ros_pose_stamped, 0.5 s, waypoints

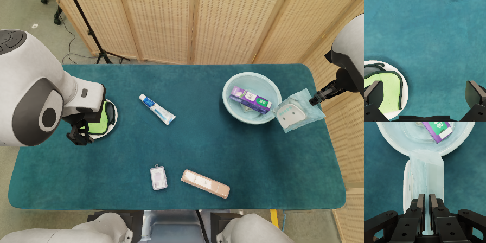R 422 -419 329, 2 11 -99, 48 -87 -9, 5. L 323 249 301, -3 0 -100, -100 -2 3, 85. Camera 128 -23 853, 37 1 -93, 4 -100 0
right_pose: {position: {x: 0.4216, y: -0.4189, z: 0.3293}, orientation: {x: -0.967, y: -0.247, z: -0.021, w: 0.049}}
right_gripper: {position: 0.0049}
left_pose: {position: {x: 0.3234, y: 0.2487, z: 0.3012}, orientation: {x: 0.713, y: -0.701, z: -0.011, w: 0.013}}
left_gripper: {position: 0.0850}

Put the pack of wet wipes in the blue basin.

right_pose: {position: {x: 0.4942, y: -0.3018, z: 0.3225}, orientation: {x: -0.856, y: -0.517, z: -0.002, w: 0.004}}
right_gripper: {position: 0.0002}
